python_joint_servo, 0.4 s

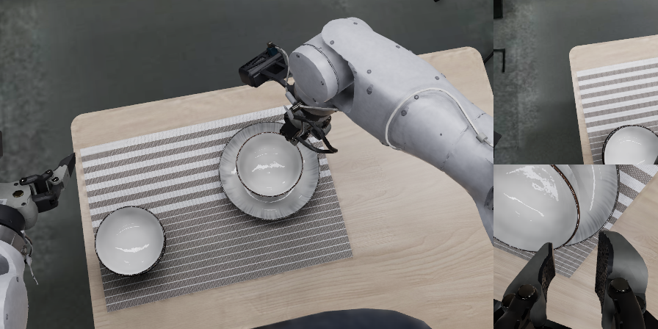R joints -14 -67 4 -57 -7 5 74, 481 -144 128, -7 13 -99, 48 -86 -15, 31. L joints 89 -84 -94 -127 78 -6 -63, 462 253 309, 83 -10 -55, -13 -99 -1, 121. Camera 196 -1 1098, 25 -5 -97, -18 -98 0
right.servo_j([-0.253, -1.166, 0.062, -0.995, -0.117, 0.091, 1.287])
right.gripper.move(0.031)
left.servo_j([1.546, -1.460, -1.635, -2.221, 1.364, -0.100, -1.097])
left.gripper.move(0.121)

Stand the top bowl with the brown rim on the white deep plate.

right.servo_j([-0.204, -1.133, 0.045, -1.045, -0.079, 0.109, 1.308])
right.gripper.move(0.032)
